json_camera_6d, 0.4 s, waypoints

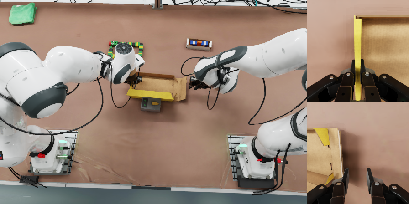R 226 -84 1126, -37 28 89, 92 23 31, 34. L -128 -105 1172, 0 35 94, 99 10 -3, 10. Camera 1094, -1 -35 -94
{"right": {"position": [0.226, -0.084, 1.126], "rotation": [0.113, -0.932, 0.344, 0.923, 0.227, 0.310], "gripper": 0.034}, "left": {"position": [-0.128, -0.105, 1.172], "rotation": [0.102, -0.932, 0.347, 0.995, 0.097, -0.032], "gripper": 0.010}}

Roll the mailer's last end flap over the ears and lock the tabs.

{"right": {"position": [0.226, -0.081, 1.135], "rotation": [0.112, -0.920, 0.375, 0.923, 0.236, 0.303], "gripper": 0.034}, "left": {"position": [-0.128, -0.105, 1.172], "rotation": [0.102, -0.932, 0.347, 0.995, 0.097, -0.032], "gripper": 0.000}}
